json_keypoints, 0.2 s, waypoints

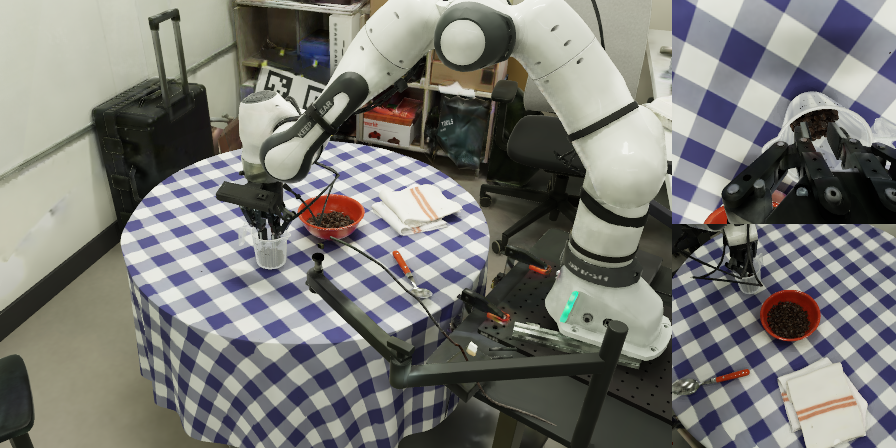R 638 213 60, 0 0 -100, 97 25 0, 22. Camera -197 1018 855, 52 -65 -55, -78 -62 0
{"arm": {"points": [637.9, 212.2, 179.9, 617.4, 207.5, 59.9, 657.9, 217.8, 59.9]}}

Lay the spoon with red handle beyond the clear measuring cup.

{"arm": {"points": [636.5, 211.2, 217.3, 611.7, 205.3, 97.4, 660.4, 217.8, 97.3]}}
